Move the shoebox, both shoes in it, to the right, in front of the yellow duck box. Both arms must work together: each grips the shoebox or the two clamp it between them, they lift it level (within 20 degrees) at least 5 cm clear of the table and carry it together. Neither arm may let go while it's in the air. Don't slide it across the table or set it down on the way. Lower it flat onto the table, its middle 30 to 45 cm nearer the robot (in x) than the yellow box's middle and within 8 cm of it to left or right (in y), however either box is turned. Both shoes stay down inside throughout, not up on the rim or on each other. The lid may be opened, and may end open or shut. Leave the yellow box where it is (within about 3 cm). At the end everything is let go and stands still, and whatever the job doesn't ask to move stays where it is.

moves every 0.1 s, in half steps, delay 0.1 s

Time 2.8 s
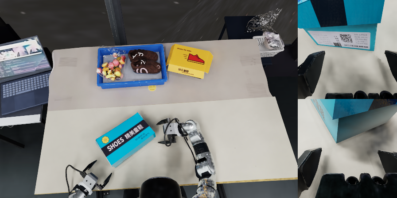C565 R506762325417555498486482597083e554732280 L443760288551538578577520440083e449737211

R493496501503492497500 L506520500
R493494501503492497500 L504520499
R493496501501494499500 L504514496
R494496500 L502510493
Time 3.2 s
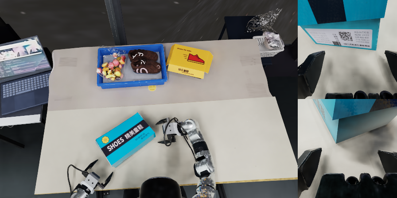C565 R506762325417556496483481597083e553731281 L444762290550537578578521441083e450739211

R494494500 L502508493
R494492503 L502508493
R494492503 L502506493
R496494501 L502506493
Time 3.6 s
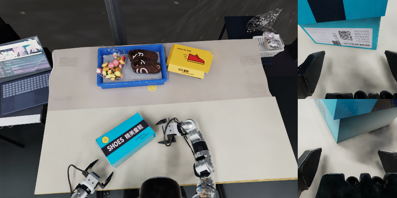C565 R506762325417556496482482597083e553730282 L444763290550538578578521441083e450739212

R494494500 L502506493
R496494501 L502506493
R496494501 L502506493
R496496501 L502506493
